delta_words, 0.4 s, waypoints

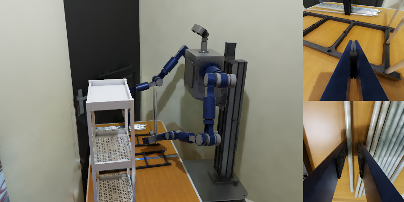R -188 941 1912, 3 100 1, -26 0 97, 19. L -29 905 1684, -43 50 75, 87 0 49, 0. Camera 953, 0 34 94, 100 0 0

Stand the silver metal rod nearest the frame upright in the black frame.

R left 1 near 1 tipaway 0 close 19 L right 0 tipaway 0 open 1
